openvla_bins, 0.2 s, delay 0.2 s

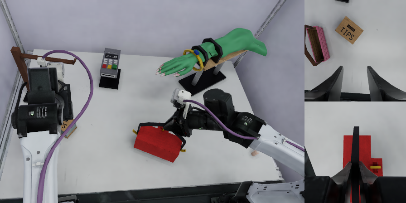R 50 79 745, -89 -1 45, 31 -74 60, 12. L -283 26 675, -26 -17 95, 97 -6 25, 40. Camera 859, 18 -57 -80

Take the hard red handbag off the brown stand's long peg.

134 131 129 129 125 123 0 128 128 128 128 128 128 117
